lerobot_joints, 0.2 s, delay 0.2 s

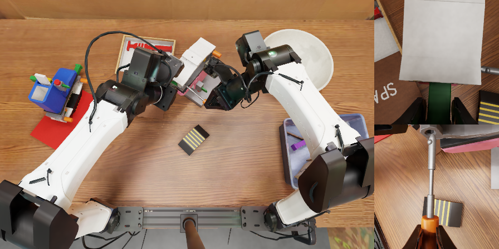R joints 17 103 87 -67 -37 -25, 316 -47 188, -7 61 -79, 68 -55 -48, 13. L joints -24 87 69 -36 7 7, 358 67 193, 47 -35 -81, -56 -83 3, 19. Camera 55 23 816, 30 -1 -95, 0 -100 1
{"right_j1.pos": 16.7, "right_j2.pos": 102.8, "right_j3.pos": 87.0, "right_j4.pos": -66.9, "right_j5.pos": -37.3, "right_j6.pos": -24.7, "right_grip.pos": 13, "left_j1.pos": -23.7, "left_j2.pos": 87.5, "left_j3.pos": 68.8, "left_j4.pos": -35.9, "left_j5.pos": 6.9, "left_j6.pos": 7.0, "left_grip.pos": 20}

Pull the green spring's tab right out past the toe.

{"right_j1.pos": 16.7, "right_j2.pos": 102.8, "right_j3.pos": 87.0, "right_j4.pos": -66.9, "right_j5.pos": -37.3, "right_j6.pos": -24.7, "right_grip.pos": 0, "left_j1.pos": -23.6, "left_j2.pos": 87.5, "left_j3.pos": 69.4, "left_j4.pos": -36.2, "left_j5.pos": 7.2, "left_j6.pos": 7.1, "left_grip.pos": 0}
